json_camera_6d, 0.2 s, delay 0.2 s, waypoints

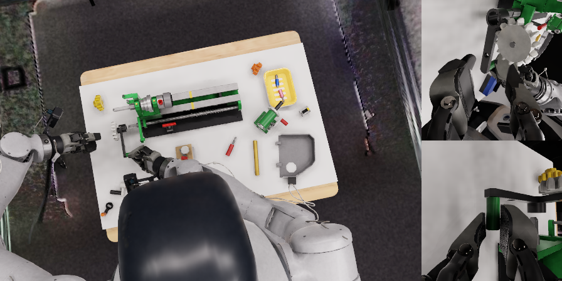R -250 45 1316, -79 -27 55, -12 -81 -57, 14. L -362 -5 1265, 72 -15 67, 55 -46 -70, 28. Camera 1361, 0 -15 -99
{"right": {"position": [-0.250, 0.045, 1.316], "rotation": [-0.596, 0.518, -0.614, -0.118, -0.812, -0.571], "gripper": 0.014}, "left": {"position": [-0.362, -0.005, 1.265], "rotation": [-0.412, -0.877, 0.249, 0.554, -0.458, -0.695], "gripper": 0.028}}

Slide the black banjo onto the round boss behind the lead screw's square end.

{"right": {"position": [-0.249, 0.045, 1.325], "rotation": [-0.599, 0.522, -0.607, -0.131, -0.812, -0.569], "gripper": 0.000}, "left": {"position": [-0.362, -0.005, 1.265], "rotation": [-0.416, -0.875, 0.249, 0.552, -0.460, -0.696], "gripper": 0.028}}
